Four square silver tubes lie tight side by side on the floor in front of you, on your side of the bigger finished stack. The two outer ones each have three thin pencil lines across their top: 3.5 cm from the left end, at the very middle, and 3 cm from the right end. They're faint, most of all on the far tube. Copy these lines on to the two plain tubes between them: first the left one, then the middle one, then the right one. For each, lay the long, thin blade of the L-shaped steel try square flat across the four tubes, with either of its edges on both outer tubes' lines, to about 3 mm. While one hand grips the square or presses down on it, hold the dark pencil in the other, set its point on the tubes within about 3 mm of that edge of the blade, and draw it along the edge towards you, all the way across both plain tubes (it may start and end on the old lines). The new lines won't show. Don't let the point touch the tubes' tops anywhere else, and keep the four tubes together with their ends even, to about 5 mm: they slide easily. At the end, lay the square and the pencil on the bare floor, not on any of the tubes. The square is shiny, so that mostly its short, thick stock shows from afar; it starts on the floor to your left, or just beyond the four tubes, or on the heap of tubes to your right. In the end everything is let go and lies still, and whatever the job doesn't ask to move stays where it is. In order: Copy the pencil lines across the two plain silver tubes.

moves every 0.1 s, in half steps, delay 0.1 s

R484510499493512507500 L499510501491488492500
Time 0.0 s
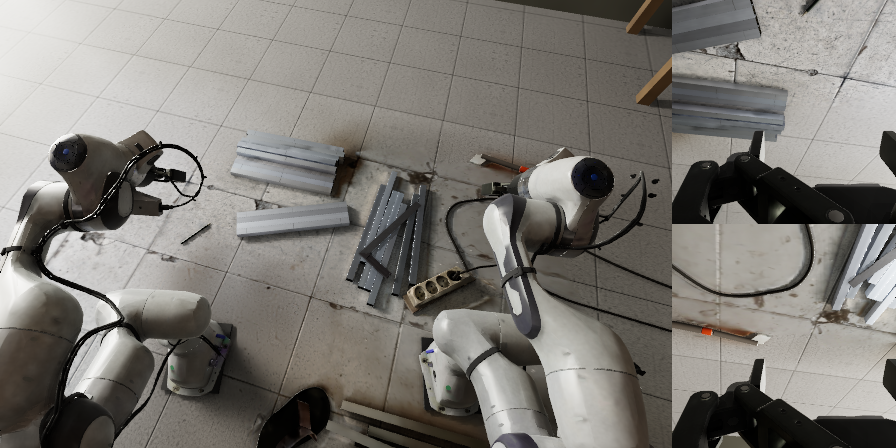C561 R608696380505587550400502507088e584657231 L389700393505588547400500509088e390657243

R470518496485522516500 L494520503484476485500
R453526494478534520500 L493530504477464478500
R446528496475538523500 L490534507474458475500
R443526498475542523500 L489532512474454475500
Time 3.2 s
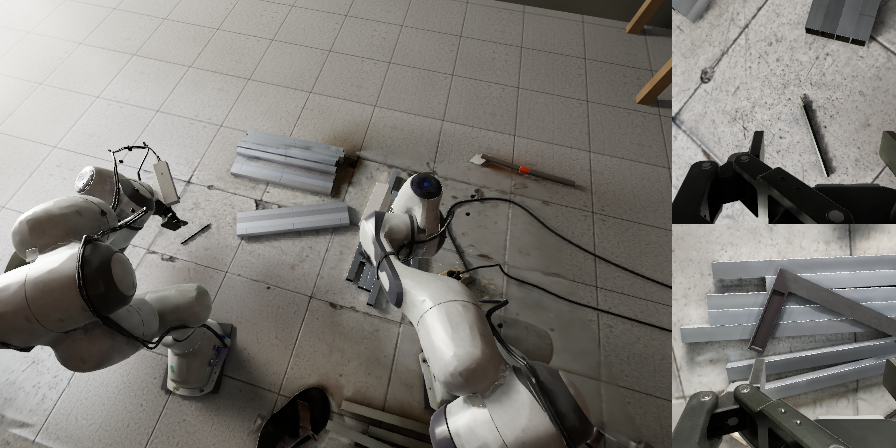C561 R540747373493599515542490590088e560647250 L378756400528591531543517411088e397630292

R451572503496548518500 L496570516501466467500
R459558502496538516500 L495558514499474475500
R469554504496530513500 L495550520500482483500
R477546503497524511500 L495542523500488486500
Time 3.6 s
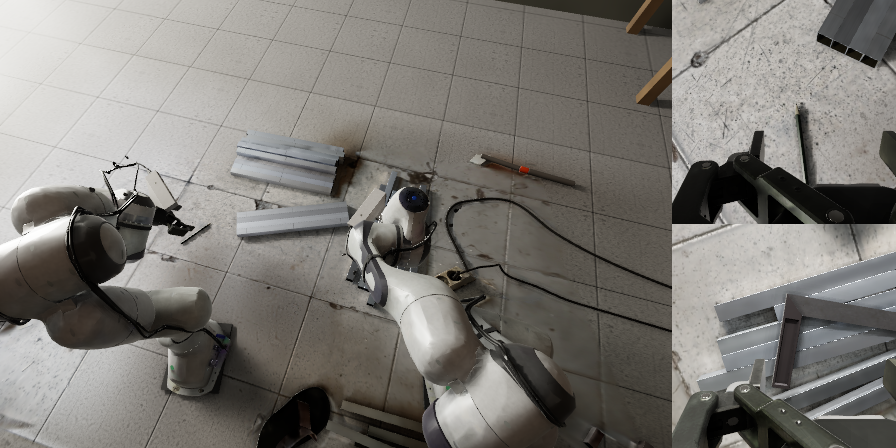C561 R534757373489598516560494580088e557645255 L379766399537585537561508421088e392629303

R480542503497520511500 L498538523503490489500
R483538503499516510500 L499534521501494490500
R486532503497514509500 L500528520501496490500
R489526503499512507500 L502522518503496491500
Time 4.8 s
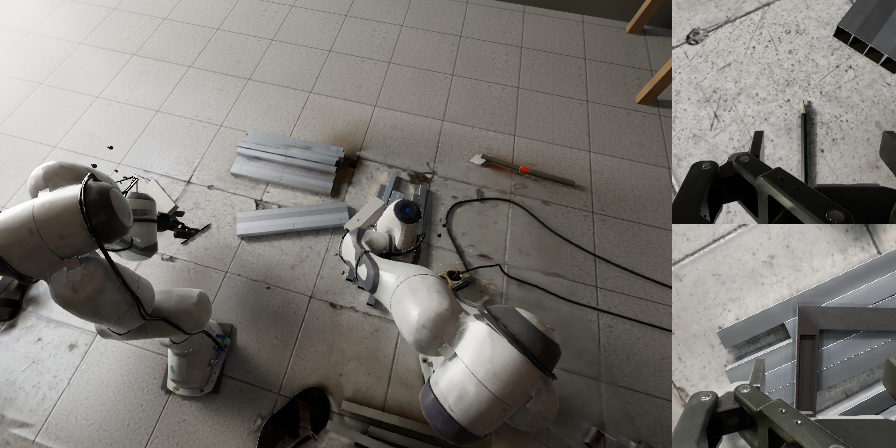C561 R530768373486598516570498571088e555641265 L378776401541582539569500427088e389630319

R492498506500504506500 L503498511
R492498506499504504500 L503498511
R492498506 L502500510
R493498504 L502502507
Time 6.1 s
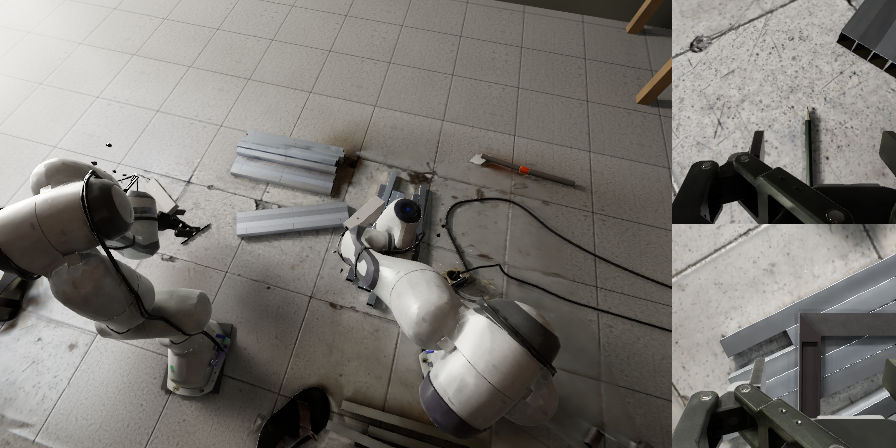C561 R529769374485598516572499570080e555640268 L379777403543580541569501427080e389631322

R500556497497498503469 L506558508496504502460
R497552500497496503484 L503550508496504502470
R496550502497496503494e506480597 L503540508497502500477
R494538500496494504500 L504528507497502500491
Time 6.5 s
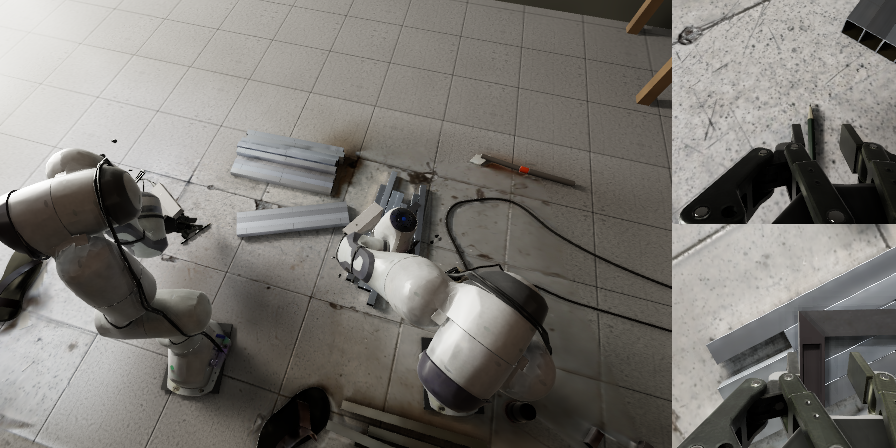C561 R529777373487598517573498568042e554638278 L380784404543581541568501427030e389633331

R493528502497494506500 L504526504
R496524502499494504500 L506524503
R497516500500494503500e493502524 L506520503
R499516499500494500500e488506513 L506520500
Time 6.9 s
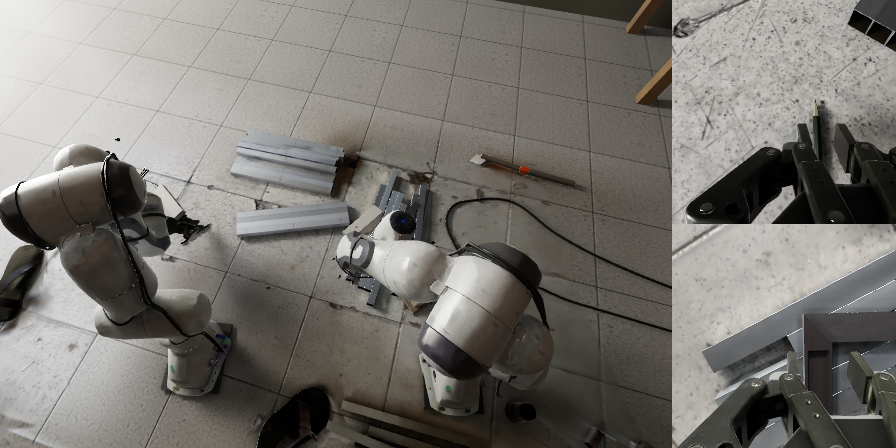C561 R529782373485598516573500568042e554636288 L379788405543581540568501426025e388635335

R500514500501494499500 L506520500
R503516500501494499500 L506520500
R506518503501494499500 L506516500
R507518504503494497500 L506510500
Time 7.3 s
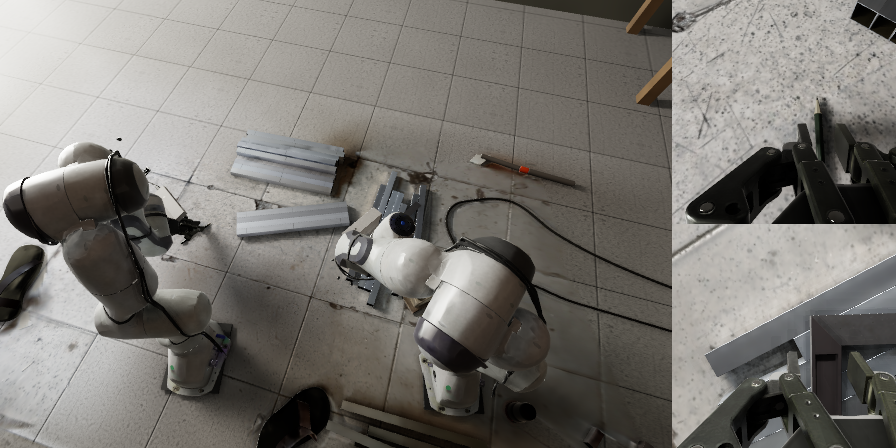C561 R528784373484597515573502568042e553637291 L379790405543581540567501426025e388636338

R509516505503494497500 L506506500
R509512505501494496500 L506504500
R511508505503494494500 L507502498
R511506505503494494500 L506502497
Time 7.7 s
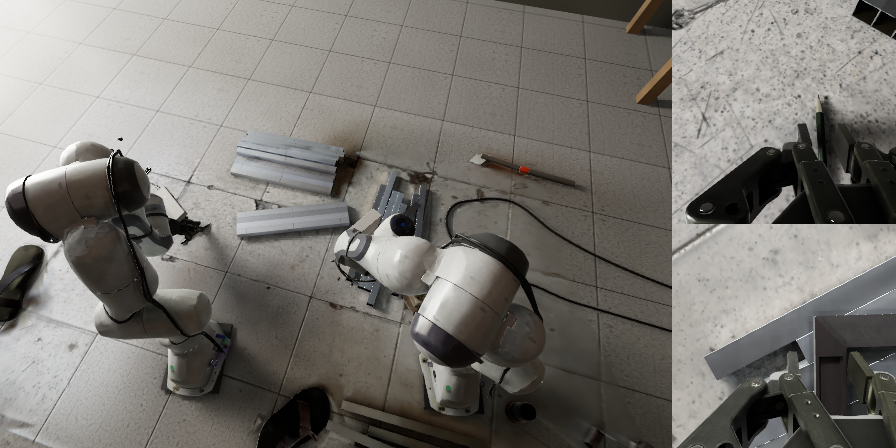C561 R527786373483597515574503568042e552637292 L379791405543581540567501426025e388637339

R511504505503494494500 L506502497
R511504505503494494500 L501502496
R511504505503494494500 L498502496
R511504505503494494500 L496502496
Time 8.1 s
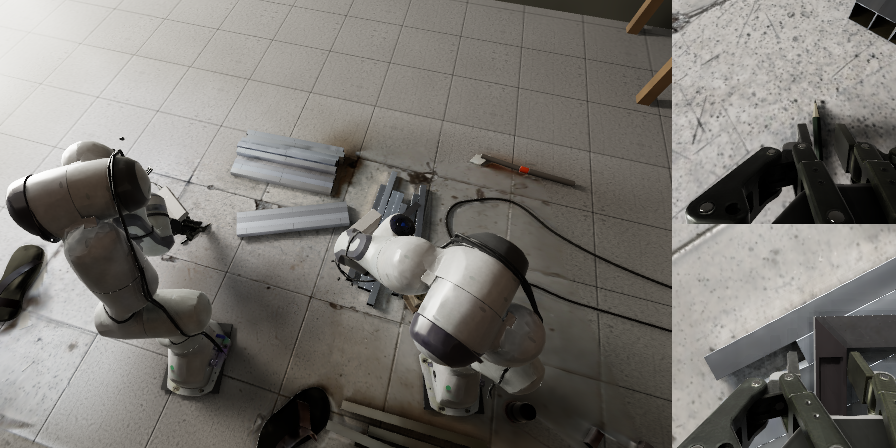C561 R527786373483597515573502568042e552637292 L381791405544581539567500426025e388637339

R511504505503496494500 L494500497
R510504504 L496500499
R507504501
hold
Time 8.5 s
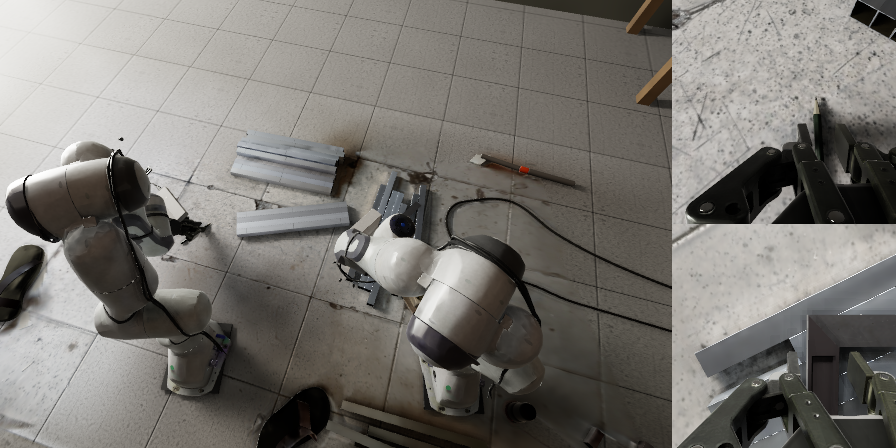C561 R529786374485597516572500570042e550638291 L380791405544581540567500426025e388637339

R497502497
R494500497
R494500497
R496498499
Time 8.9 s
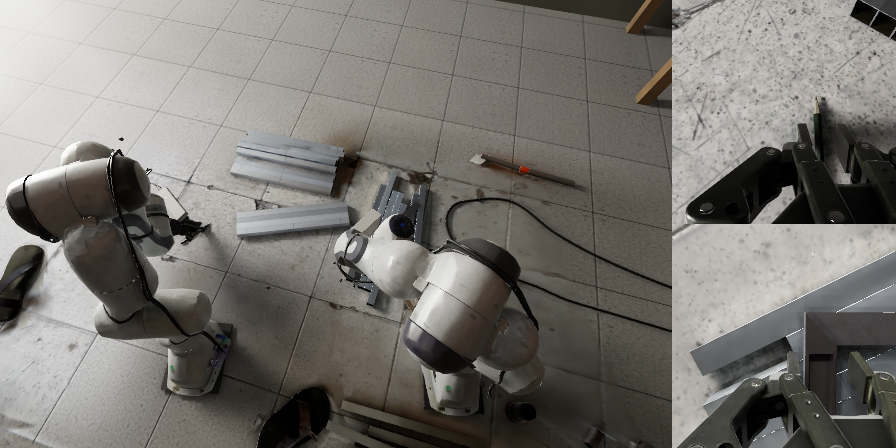C561 R529787374485598516571499570042e549639291 L380791405543581540567500426025e388637339

hold
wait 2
R499500499499500501494 L501502499
R499500499499500501494 L501504501
R499500499499500501494 L501506501
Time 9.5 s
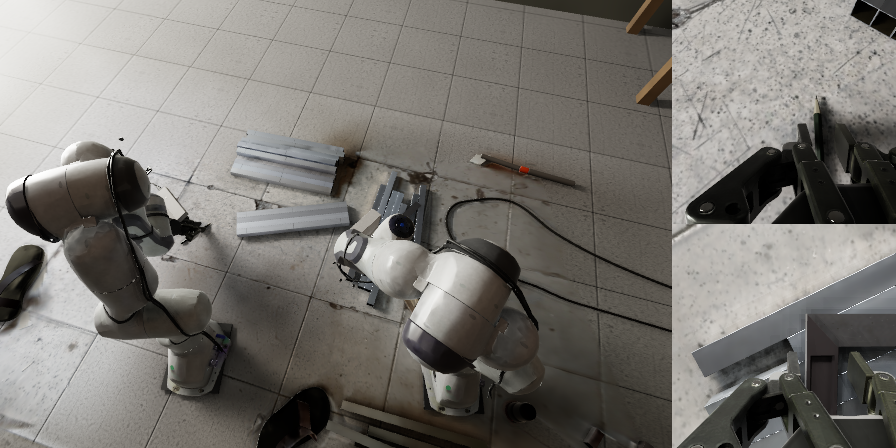C561 R529787374485598516571499570039e549639291 L380791405543581540567500426025e388637339

L501508501
L501510501
L500510503
L500512503
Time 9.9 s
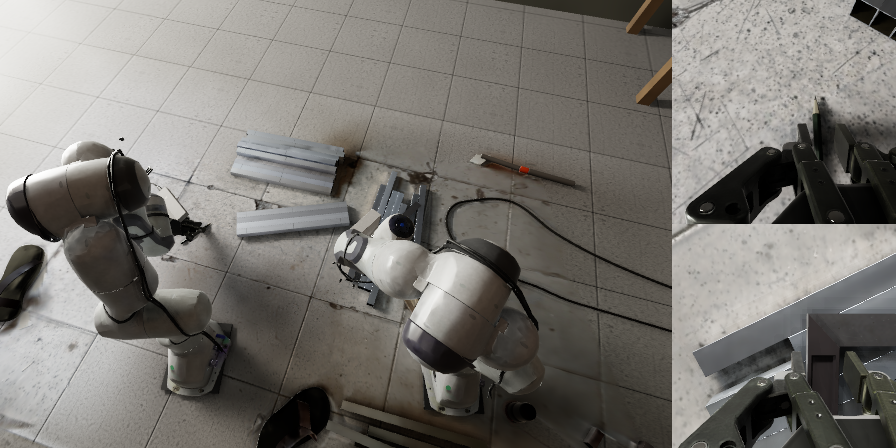C561 R529787374485598516571500570036e549639291 L380792405543581539567500426025e388637340

L499512504
L499512504
L497512506
L497512506
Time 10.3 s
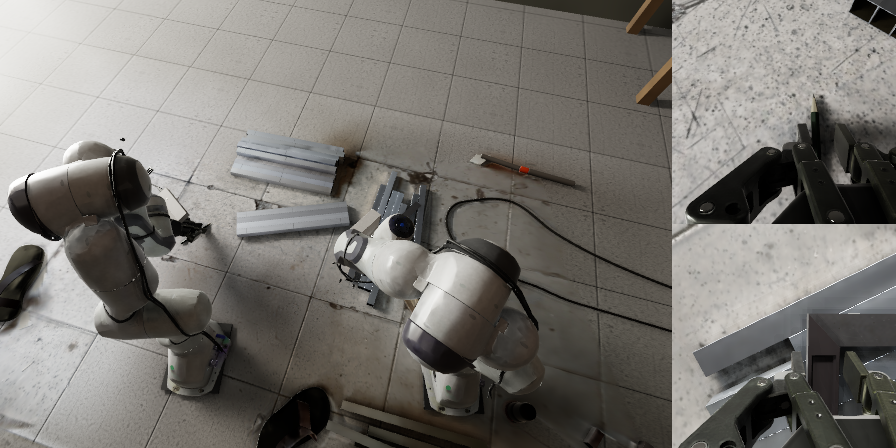C561 R529787373485598516571500570036e549639291 L381793405543581539568499426025e388637340

L497512506
L499512507
L499512507
L500500500
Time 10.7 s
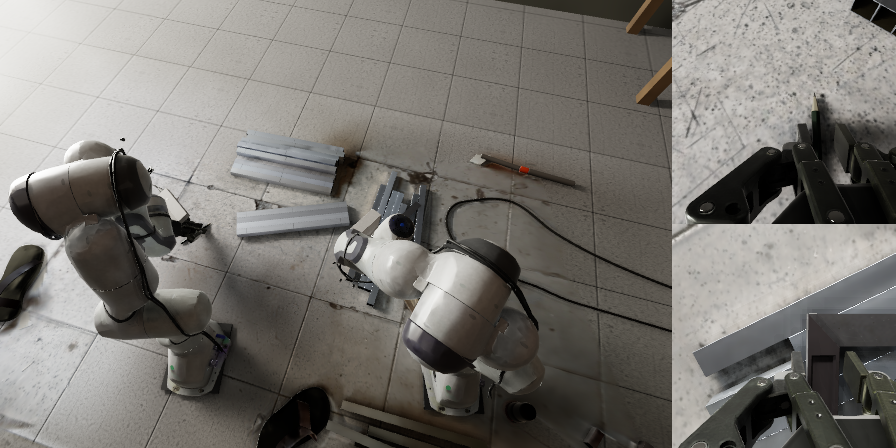C561 R529787374485598516571500570036e549639291 L381793405543581539568500426025e388638341

hold
hold
hold
R500500500500500500494 L500500500500500500487
R499500499500500500494 L500500500500500500487
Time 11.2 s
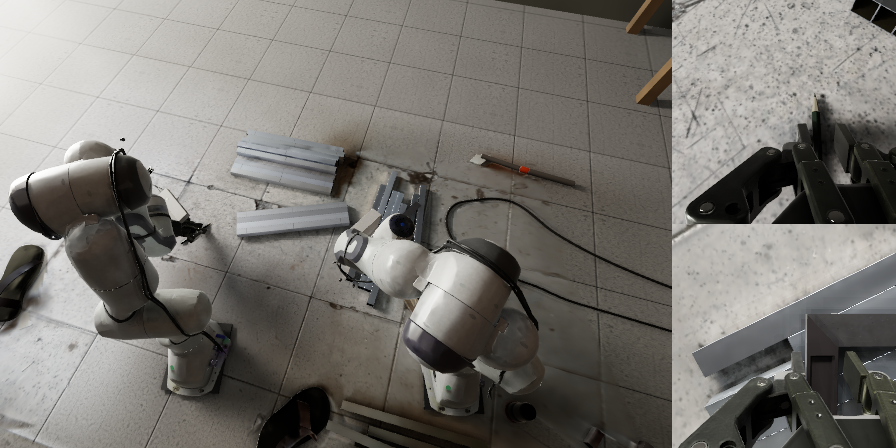C561 R529787374485598516572500570036e549639291 L381793405543581539568500426025e388638341

R499500499500500500494 L500500500500500500487
hold
hold
hold
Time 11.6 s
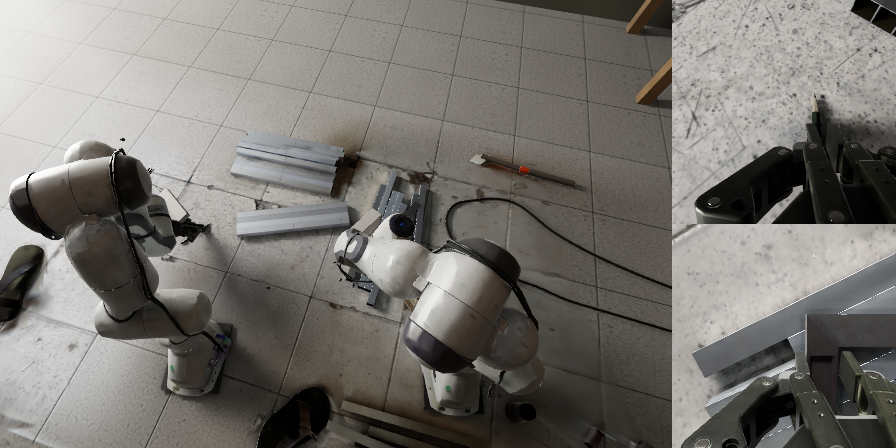C561 R529787374485598516572500570030e549639291 L381793405543581540568500426012e388638341

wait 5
R501500499501500499470 L500500500500500500488
R501500499501500499470 L500500500500500500488
R501500499501500499470 L500500500500500500488
R501500499501500499475 L500500500500500500494
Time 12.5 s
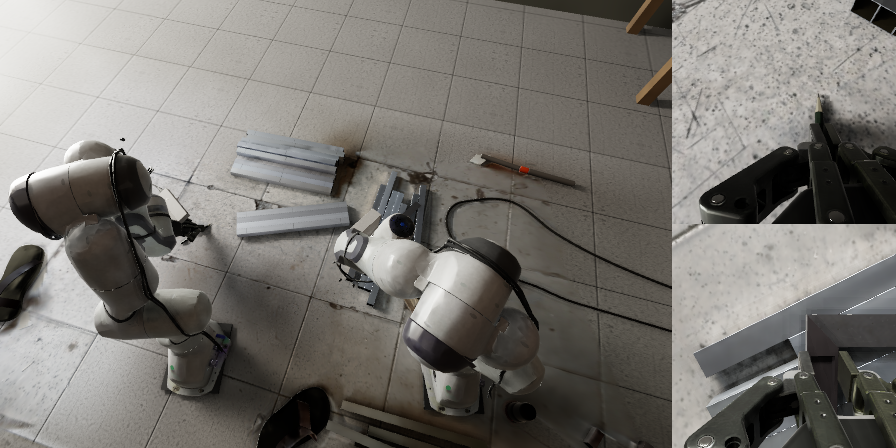C561 R528787374485598516572500570024e549639291 L381793405543581540568500426005e388638341

R501500499501500499475 L500500500500500500494
R501500499501500499475 L500500500500500500494
hold
hold
hold
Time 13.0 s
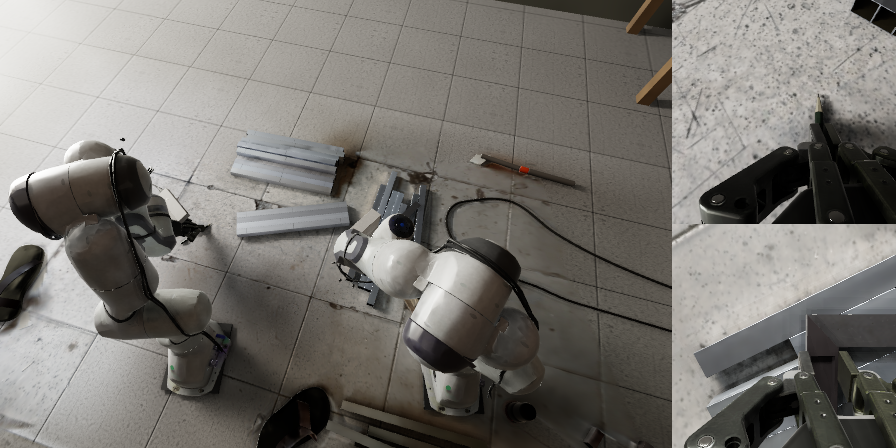C561 R528787374485598516571500570024e549639291 L381793405543581540568500426005e388638341

hold
hold
hold
hold
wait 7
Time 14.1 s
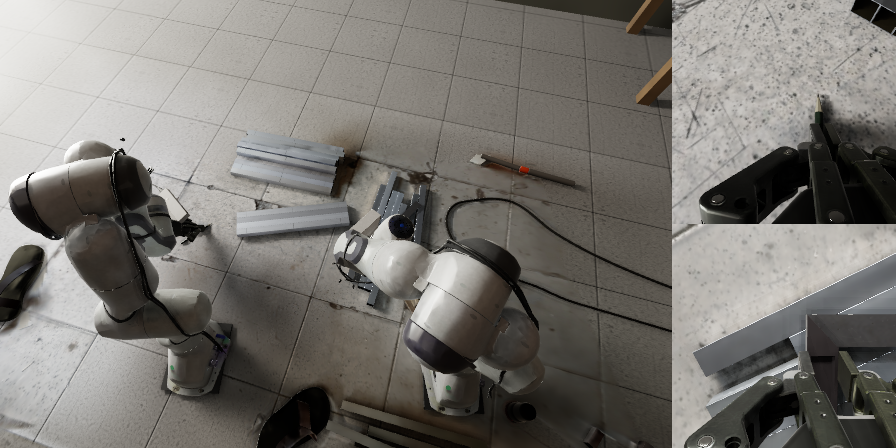C561 R529787373485598516572499570024e549639290 L381793405543581540568500426005e388638341

R501486501 L500488500
R501472501 L500474500
R500458500 L500460500
R497452497 L501444501
R466442498497488500490 L506414517504514504494
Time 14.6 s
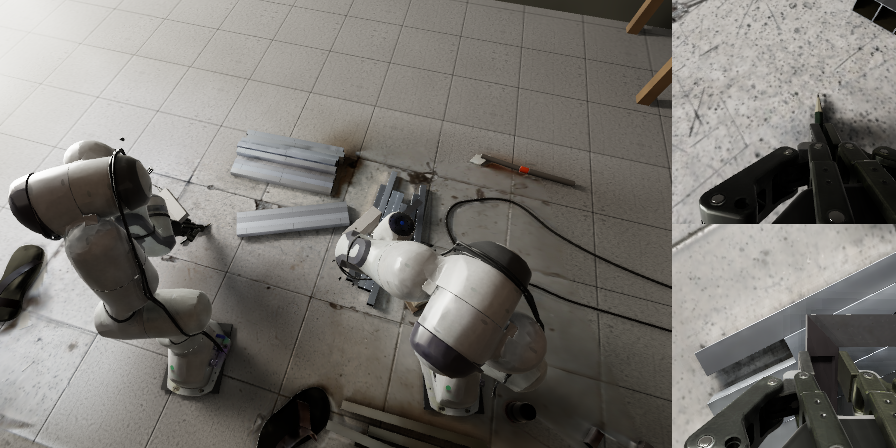C561 R529783374486597517572498569024e552637288 L380792405543581540568500426005e388637340

R436434503496480499490 L511392532510528507494
R414442512497474497490 L512396539513534507494
R406448526501472496490 L511412541513532507494
R407458533504472493490e450528466 L511432538513532507494
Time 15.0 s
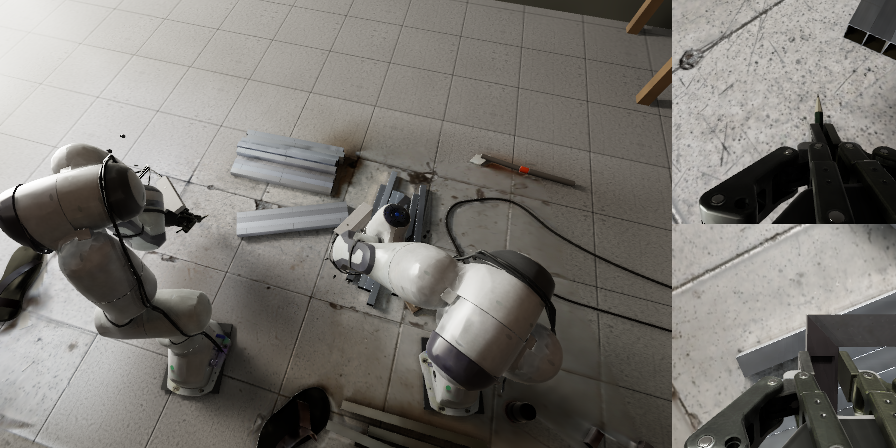C561 R519776373481597513566503575024e557635284 L380782410544582537557506418005e389634332

R438470530504480490490e451528470 L510456524507524504494
R441480532504480490490 L510466524506526503494
R441486535504478487490 L509468525507528504494
R426488537503476489490 L509466531510534504494
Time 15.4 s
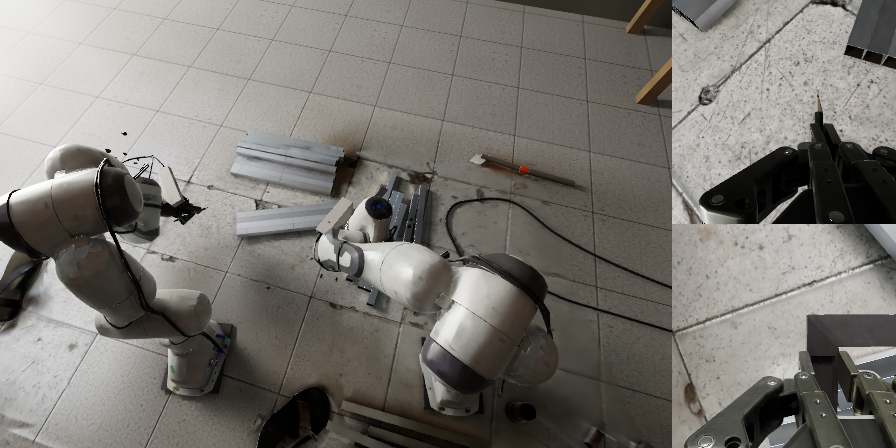C561 R506771374479597511557503582024e555637283 L381776414546581536547512412005e389633329

R444492535503480489490 L506472525509526503494
R441494535503480489490 L505476524510528504494
R439498538504476487490 L505480524509532505494
R426500540504472487490 L505480527510536507494
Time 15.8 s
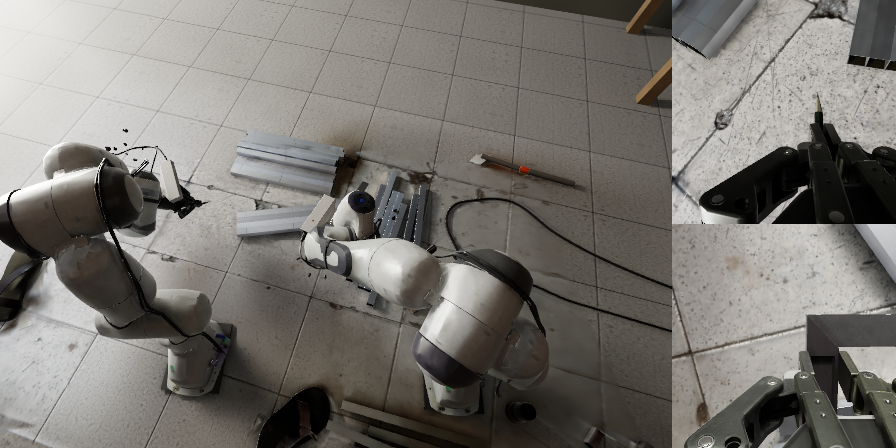C561 R495770375478597509549503587024e551638285 L382773419548581534535518408005e389633329

R444502538504476487490e423548488 L503484523507528504494
R443508539504476487490e419554489 L502488524507528504494
R439512541505474486490 L503492523506532506494
R423514543505470486490 L503492525509536505494
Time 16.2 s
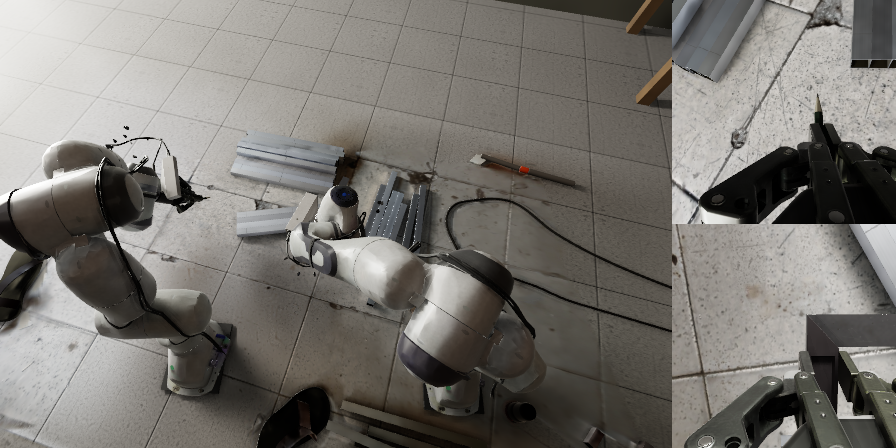C561 R484768377478597507540502592024e545641286 L383770422550580533522525406005e389633330

R440516540504476487490 L502494521506528506494
R436518541504474487490 L502494521507530504494
R432522543504472487490 L502494521507532504494
R420522543503470489490 L503492523509536505494
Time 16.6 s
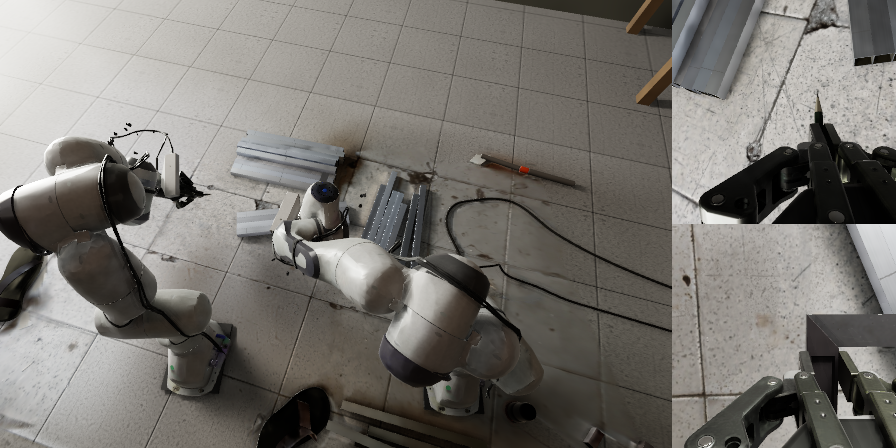C561 R473768379478597506530500595024e539646287 L384768425553579530509530405006e389634332

R437522540503476489490 L500494520506528506494
R436526541503476489490 L499494518507528504494
R432530543503472489490 L502494518507532504494
R419532541503470489490 L503492520510536504494
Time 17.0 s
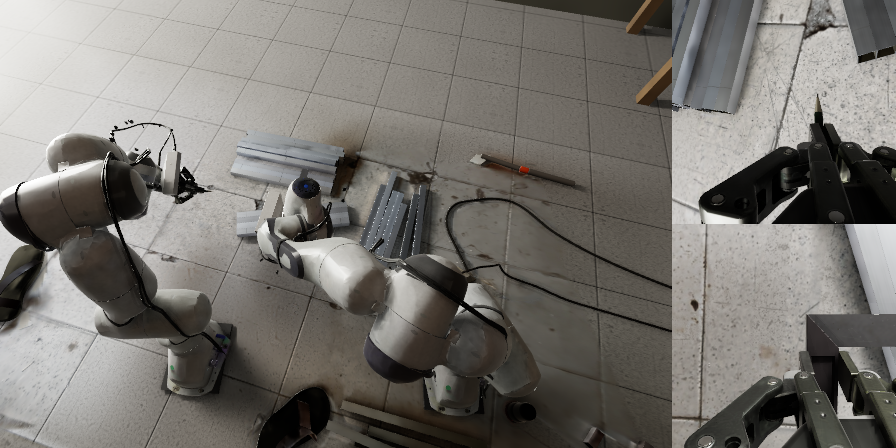C561 R461769381479598505520499598024e532651288 L384767429555579528496536407006e389635334

R437530540501476490490e434572523 L500494514506528503494
R436534541501474490490e433580527 L500496514507528504494
R430538541501472490490 L500496514507532504494
R416542541501470490490 L502494516510536504494
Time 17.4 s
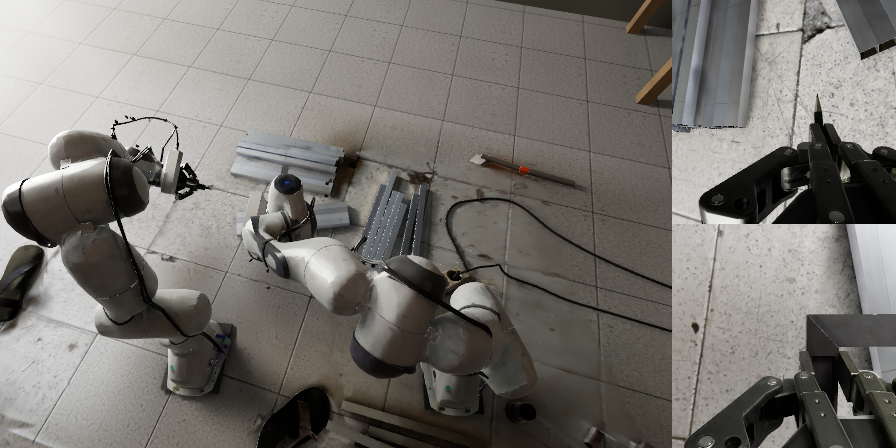C561 R451770382480598504509498600024e526658291 L385766431557578526484541410005e389635336

R433540538500476492490 L499494513506528503494
R434552540500476492490 L499496513509530503494
R434564540500476492490 L500496511510532504494
R432568537498474493490 L500494511511536503494
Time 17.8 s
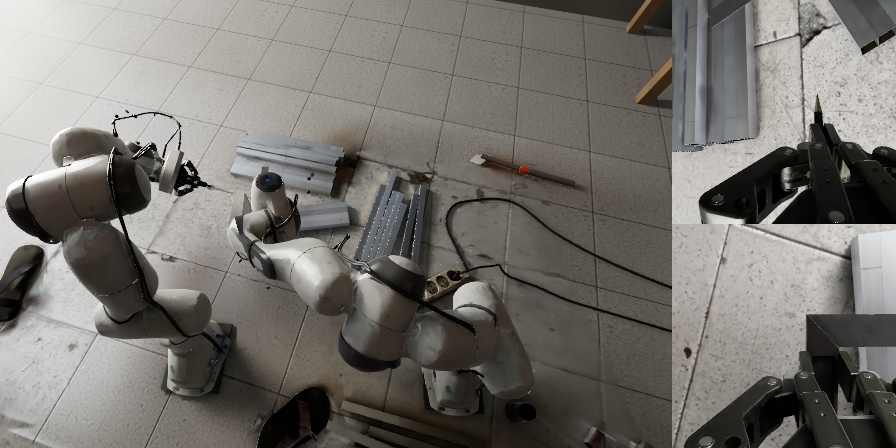C561 R439773384481598503498497600024e520665294 L386765434559578523471547416005e389636339

R450566535498480493490 L500492514514542503494
R472562532497486494490 L500492514517546502494
R491556527498490496490 L500492514520550502494
R499550521497492497490 L500494514523552502494
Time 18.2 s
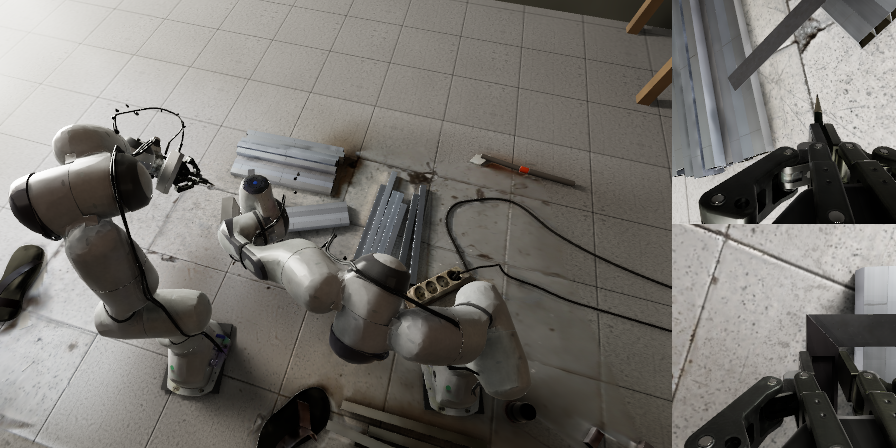C561 R432779386482598502491496600024e516673298 L387764436562576520456554428005e389637341

R500538520496494499490 L500494511523554502494
R500528520496494499490 L502494507524554501494
R499522521 L502494504524552501494
R499522521 L501494501524552501494
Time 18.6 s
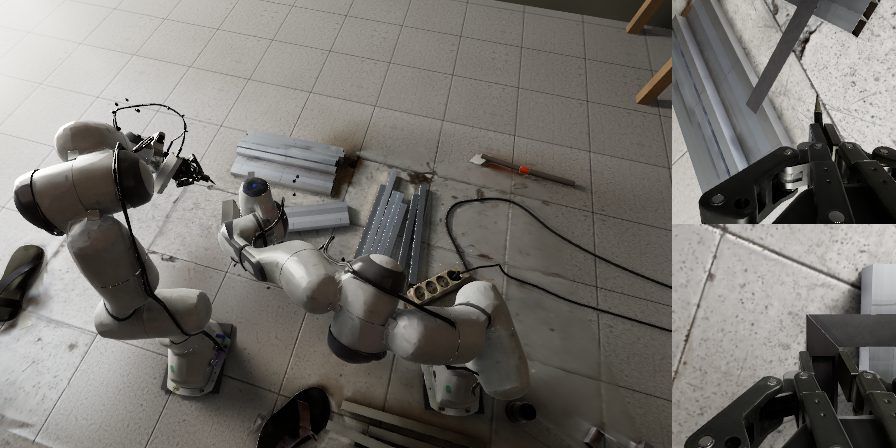C561 R432782386483599502491496599024e515675299 L389763438565574515440563450005e388639344

R500522520 L501494499525552499494
R502524521 L503494497524552498494
R502522518 L503496494525552497494
R500516514 L503496491525550497494
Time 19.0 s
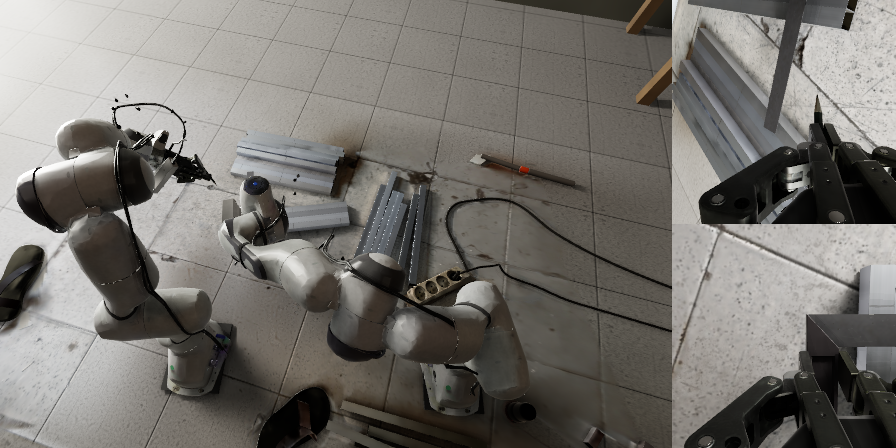C561 R432783387483599501489497599024e515676300 L391762438569572510431569476005e387640346

R497508506 L501498487528550497494
L504498484528550497494
R497496494 L502496480528550497494
R500494494 L505496477527550495494
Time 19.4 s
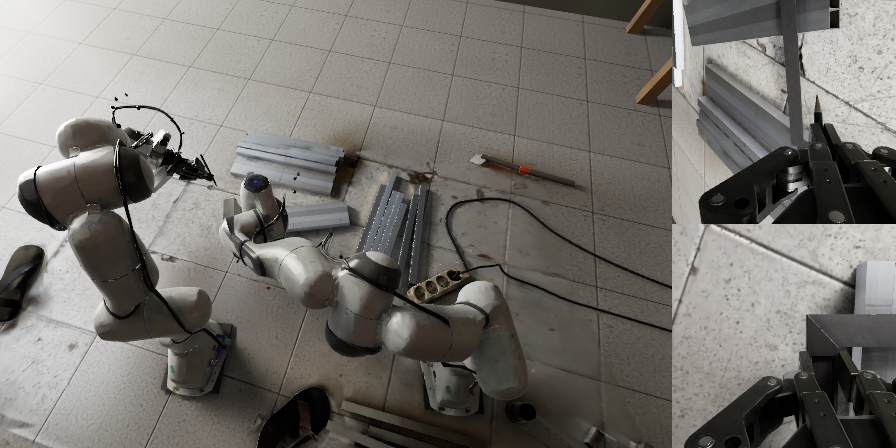C561 R432785389484599500488498599024e514679302 L393762437572569506430572504005e386641347

R504494496 L505496474528550494494
R506496497 L505498472528548494494
R506496497 L505500469530548492494
R506496497 L505500466530548492494
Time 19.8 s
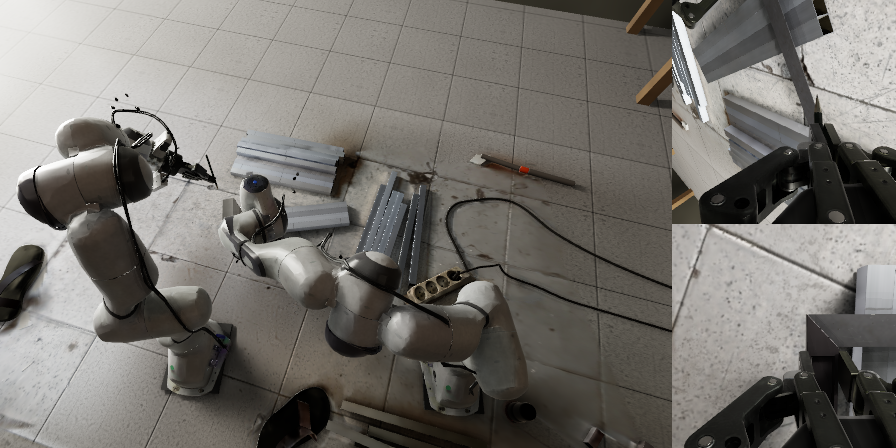C561 R431785389484599500488498599024e514679302 L395762435575567501437571532005e385642348

R506496497 L506500462531548491494
R506496497 L508500457531548491494
R506496497 L510502452531546491494
R506496497 L510504446531546488494
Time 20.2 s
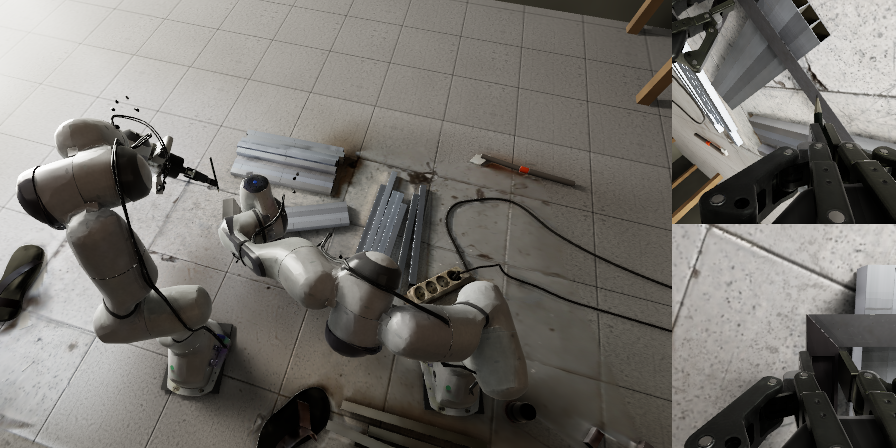C561 R431785389484599500488498599024e514679302 L397762431577563496450565557005e384642349

R504496496 L514504439531544488494
R504496496 L516506435532544487494
R503496494 L517508430532544487494
R501498496 L520506427534544488494
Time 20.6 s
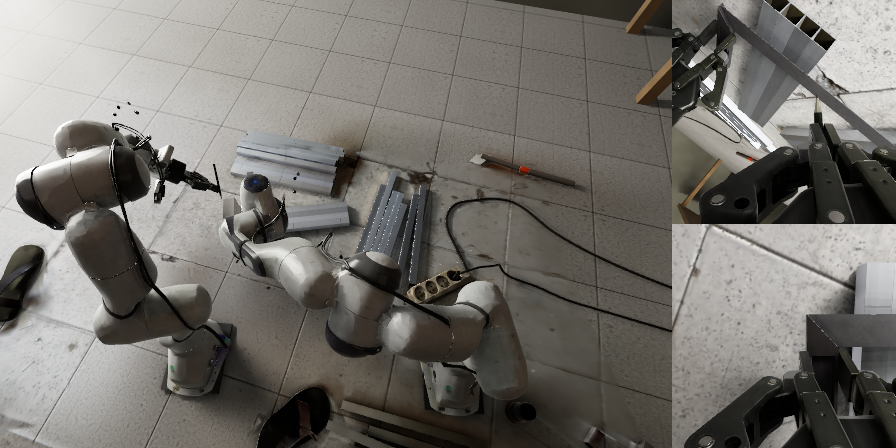C561 R432785389484599500488498599024e514678302 L400763425580560492468555577005e383643349

L522508422534542488494
L525508419534542485494
L533514410534540485494
L536516410531536485494
